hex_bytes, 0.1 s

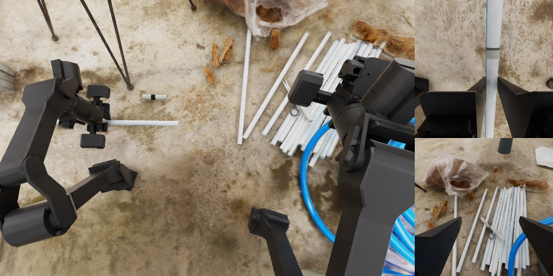R 263 410 186, 22 63 74, 96 0 -28, 86. L -326 640 159, 0 100 0, 1 0 100, 13. Camera 707, -1 99 17, 100 1 0

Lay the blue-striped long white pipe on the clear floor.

80080080080080080000075880B7FF800800863FFF
